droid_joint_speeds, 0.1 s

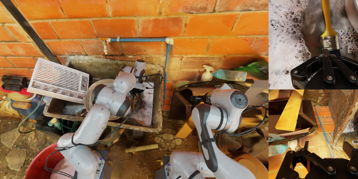R joints -4 -63 -7 -160 -3 126 -8, 349 -363 406, 48 0 -87, 1 100 1, 89. L joints -36 49 15 -83 -18 111 -7, 568 22 26, -32 4 -95, 14 99 -1, 0. Camera -109 21 1187, 53 2 -85, 7 -100 2

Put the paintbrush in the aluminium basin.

[0.00, 0.00, 0.00, 0.00, 0.00, 0.00, 0.00, 0.00, 0.01, -0.01, 0.00, 0.02, 0.00, -0.03, 0.00, 0.95]
